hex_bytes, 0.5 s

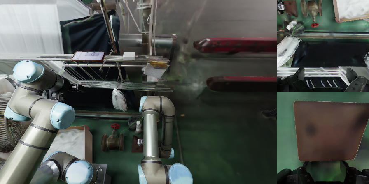R 38 1323 387, -10 99 8, 12 -7 99, 65. L -365 543 462, 0 88 48, -100 -3 4, 88. Camera 1341, -2 77 63, 100 2 0

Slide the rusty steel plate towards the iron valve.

8BB83980C81C846776404800800800800800800000
